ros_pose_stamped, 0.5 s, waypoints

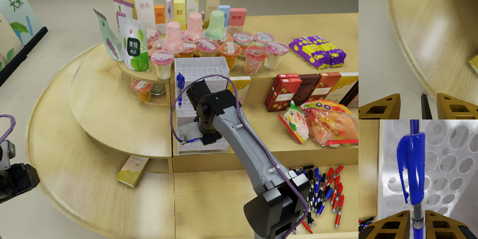R 408 -105 220, 33 -7 -94, 92 24 31, 10. L 222 394 306, 43 22 -87, 46 -89 1, 30. Camera 2 0 777, 66 -2 -75, -4 -100 -1
right_pose: {position: {x: 0.4085, y: -0.1048, z: 0.2196}, orientation: {x: 0.611, y: 0.773, z: 0.078, w: 0.154}}
right_gripper: {position: 0.0099}
left_pose: {position: {x: 0.2218, y: 0.3941, z: 0.3065}, orientation: {x: -0.940, y: -0.229, z: -0.245, w: 0.057}}
left_gripper: {position: 0.0298}

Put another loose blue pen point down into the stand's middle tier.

right_pose: {position: {x: 0.4007, y: -0.1068, z: 0.2417}, orientation: {x: 0.611, y: 0.768, z: 0.103, w: 0.165}}
right_gripper: {position: 0.0029}
left_pose: {position: {x: 0.2219, y: 0.3941, z: 0.3066}, orientation: {x: -0.940, y: -0.229, z: -0.245, w: 0.057}}
